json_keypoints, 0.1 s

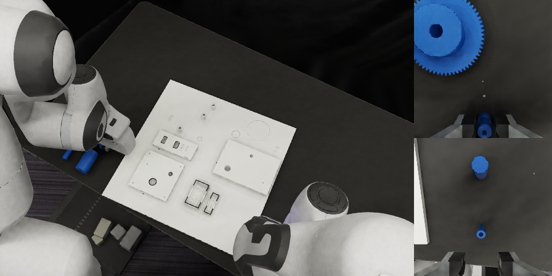R 285 -146 78, -19 -2 -98, 11 -99 0, 30. L 313 406 16, -11 -1 -99, 11 -99 0, 17. Camera 37 -89 1035, 38 23 -89, 52 -86 0
{"right": {"points": [307.5, -143.5, 195.7, 281.9, -120.9, 78.0, 287.6, -170.4, 77.8]}, "left": {"points": [326.6, 407.3, 134.9, 315.3, 387.3, 15.6, 311.2, 424.0, 15.6]}}

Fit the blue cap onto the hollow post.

{"right": {"points": [302.0, -142.4, 188.1, 276.8, -118.5, 70.3, 282.6, -170.8, 70.2]}, "left": {"points": [326.3, 408.0, 134.9, 314.3, 396.5, 15.7, 312.1, 416.3, 15.6]}}
